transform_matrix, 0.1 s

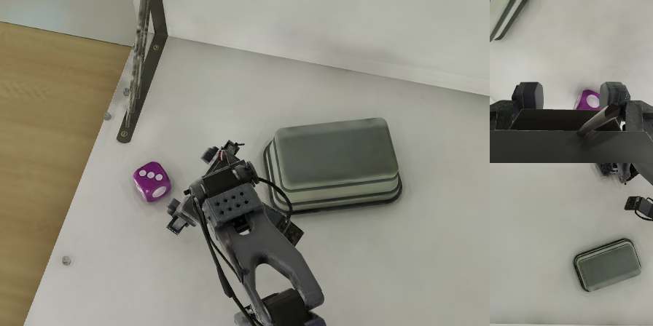R 176 140 57, 38 27 -88, -89 37 -27, 58. Camera -202 -15 852, 47 12 -88, 24 -97 -1
matrix: -0.254 -0.888 0.383 0.176 -0.887 0.371 0.273 0.140 -0.385 -0.271 -0.882 0.057; gripper: 0.058

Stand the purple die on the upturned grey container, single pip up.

matrix: -0.505 -0.761 0.407 0.173 -0.689 0.640 0.340 0.160 -0.519 -0.108 -0.848 0.058; gripper: 0.060
